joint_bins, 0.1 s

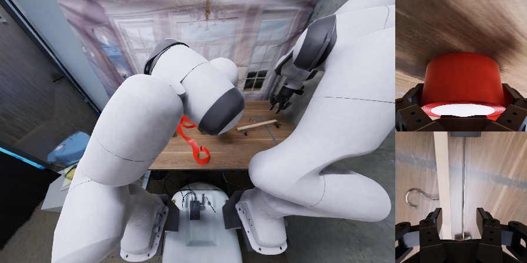R joints -21 29 -12 -97 13 111 -5, 535 -538 162, -15 22 -96, -97 -22 10, 42. L joints -69 43 32 -115 48 149 7, 543 -40 24, 54 45 -71, -64 77 0, 85. Camera -86 14 636, 68 -1 -73, -4 -100 -2

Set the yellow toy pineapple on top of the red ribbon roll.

128 128 128 128 128 128 128 125 128 128 128 128 128 128 128 255
